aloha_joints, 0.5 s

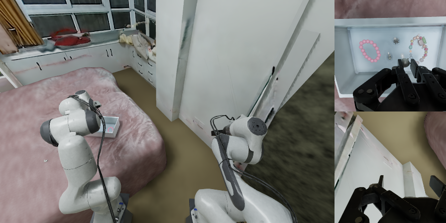R joints -3 -63 -6 -161 -4 127 -9, 349 -353 406, 48 -1 -88, -3 100 -3, 88. L joints 20 29 8 -104 -6 132 30, 579 608 129, 0 1 -100, 1 100 1, 21. Camera -126 -31 1080, 69 2 -73, 6 -100 3
[0.354, 0.498, 0.136, -1.806, -0.100, 2.301, 0.531, 0.24, -0.060, -1.099, -0.106, -2.805, -0.069, 2.213, -0.159, 1.00]

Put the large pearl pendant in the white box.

[0.368, 0.690, 0.110, -1.759, -0.129, 2.440, 0.526, 0.01, -0.060, -1.099, -0.106, -2.805, -0.069, 2.213, -0.159, 1.00]
